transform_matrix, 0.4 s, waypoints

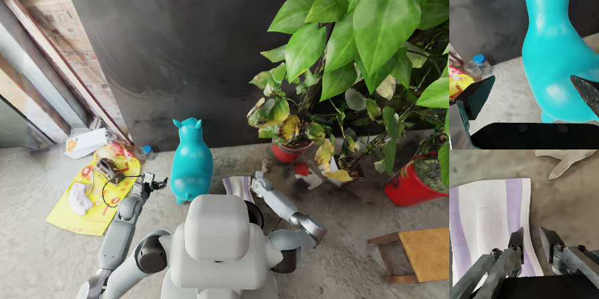R 486 -203 58, 34 9 -94, 1 -100 -9, 24. L 428 346 376, 79 -19 -58, -24 -97 -2, 101. Camera -103 -15 1605, 49 0 -87, 1 -100 1
right matrix: 0.941 0.013 0.337 0.486 -0.019 -0.996 0.090 -0.203 0.337 -0.091 -0.937 0.058; gripper: 0.024
left matrix: 0.556 -0.242 0.795 0.428 -0.156 -0.970 -0.187 0.346 0.816 -0.020 -0.577 0.376; gripper: 0.101

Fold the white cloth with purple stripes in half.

right matrix: 0.943 0.011 0.333 0.483 -0.020 -0.996 0.090 -0.199 0.333 -0.092 -0.939 0.022; gripper: 0.023
